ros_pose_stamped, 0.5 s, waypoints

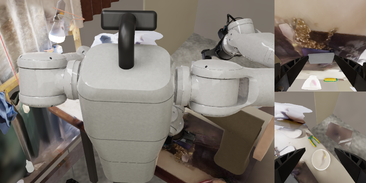R 461 -311 220, 55 14 -83, 26 -96 1, 89. L 226 -168 20, 39 -19 -90, 44 90 0, 90. Camera -574 -55 1093, 69 4 -72, 6 -100 0
right_pose: {position: {x: 0.4613, y: -0.3112, z: 0.2201}, orientation: {x: -0.947, y: -0.129, z: -0.294, w: 0.036}}
right_gripper: {position: 0.0890}
left_pose: {position: {x: 0.2262, y: -0.1677, z: 0.0199}, orientation: {x: 0.218, y: 0.950, z: -0.050, w: 0.216}}
left_gripper: {position: 0.0898}

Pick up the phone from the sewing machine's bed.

left_pose: {position: {x: 0.2279, y: -0.1697, z: 0.0132}, orientation: {x: 0.219, y: 0.950, z: -0.052, w: 0.214}}
